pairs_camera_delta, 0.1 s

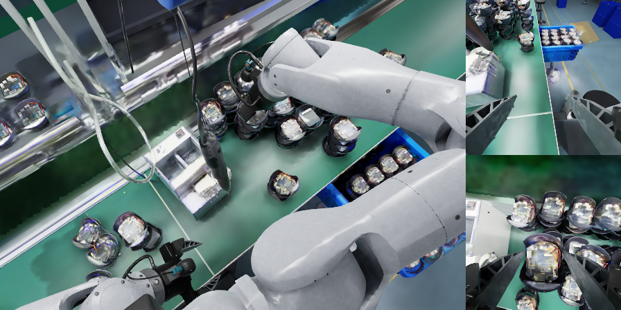R 47 -119 770, -24 18 95, 68 -67 30, 63. L -61 249 693, 60 -6 80, 54 77 -34, 81. Camera 841, -1 -40 -92

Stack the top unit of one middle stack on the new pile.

R: position x=+36 y=+53 z=-17 rotation rx=-0.2 ry=-1.3 rz=-6.6 grip=-11 | L: position x=+0 y=+0 z=+0 rotation rx=+0.0 ry=+0.0 rz=+0.1 grip=+1
